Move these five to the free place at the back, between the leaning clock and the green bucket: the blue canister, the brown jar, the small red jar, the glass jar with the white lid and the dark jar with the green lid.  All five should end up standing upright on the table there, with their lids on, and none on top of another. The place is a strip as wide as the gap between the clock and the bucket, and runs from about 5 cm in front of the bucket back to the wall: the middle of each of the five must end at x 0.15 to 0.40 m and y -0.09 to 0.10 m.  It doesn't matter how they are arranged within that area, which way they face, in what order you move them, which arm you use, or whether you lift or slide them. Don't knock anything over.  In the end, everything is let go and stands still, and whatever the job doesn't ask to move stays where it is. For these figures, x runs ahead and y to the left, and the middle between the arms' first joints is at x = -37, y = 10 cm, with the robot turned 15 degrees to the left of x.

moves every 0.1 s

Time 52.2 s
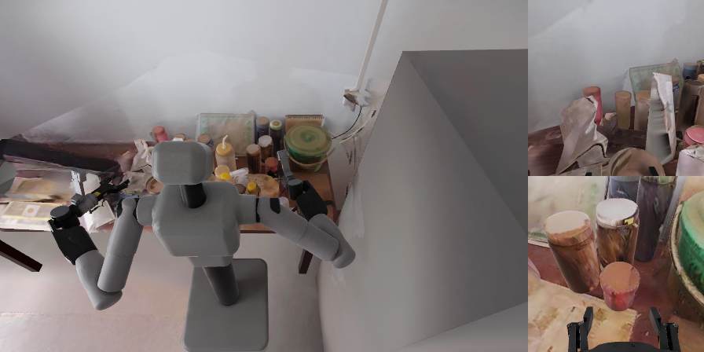C551 R512766476474549583596501529069e561724347 L338739439537526589593498463070e366741319

hold
hold
hold
hold
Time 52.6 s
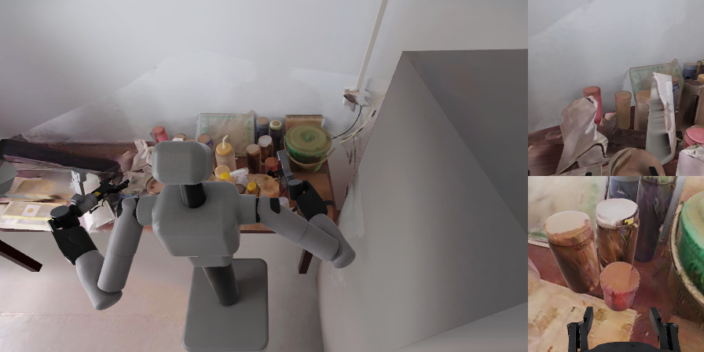C551 R512766476474549583596501529069e561724347 L338739439537526589593498463070e366741319

done
